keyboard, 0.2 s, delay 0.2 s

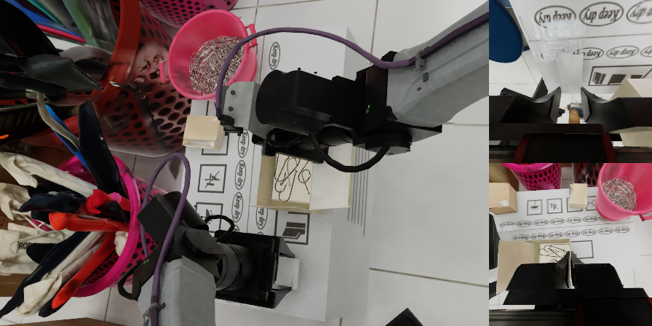R -252 619 196, -83 55 14, 16 -1 99, 2. L -279 664 12, -8 100 1, 15 1 99, 42. Camera 697, -45 86 24, 89 46 0

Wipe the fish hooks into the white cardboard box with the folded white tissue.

R> a4 f8 w1 x2 L> f1 x42
